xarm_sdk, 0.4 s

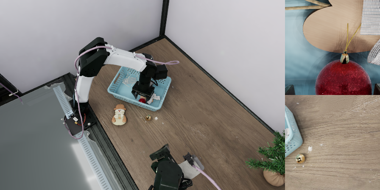R 189 -173 241, 69 40 -60, 10 -88 -46, 94. L 298 177 42, -20 -9 -98, 51 -86 -2, 59. Camera 29 -214 832, 31 44 -84, 82 -57 0
right.set_servo_cartesian([188.7, -173.1, 241.5, -142.6, -40.4, -19.9])
right.set_gripper_position(850)
left.set_servo_cartesian([298.1, 176.9, 42.3, -178.5, 12.4, 31.3])
left.set_gripper_position(529)

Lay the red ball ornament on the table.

right.set_servo_cartesian([188.7, -173.1, 241.5, -142.5, -40.5, -19.9])
left.set_servo_cartesian([295.6, 169.2, 31.8, -180.3, 13.3, 30.4])
left.set_gripper_position(541)
